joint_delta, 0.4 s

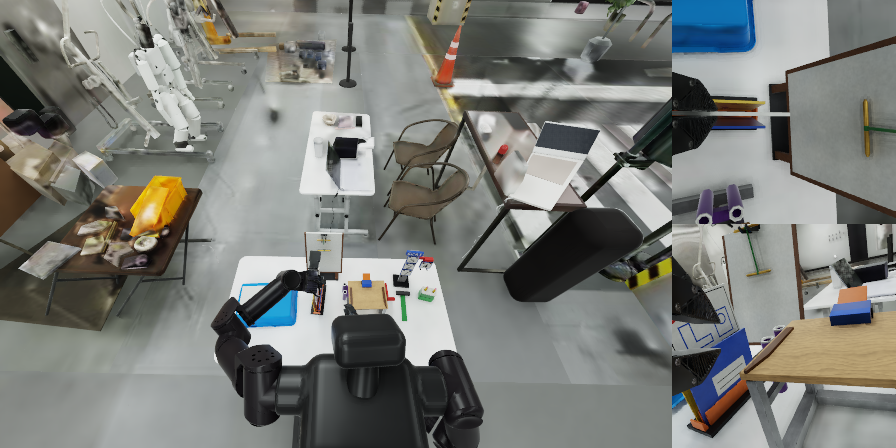R joints 15 -19 42 -106 -105 -22 -5, 381 -2 198, 84 40 -38, -42 2 -91, 23. L joints -44 39 -56 -96 109 44 65, 493 145 225, 39 -3 -92, -7 -100 1, 4. Camera -81 67 1420, 62 -1 -79, 1 -100 2

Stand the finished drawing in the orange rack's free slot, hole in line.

R500500500500500500500501 L521479475553432478434496
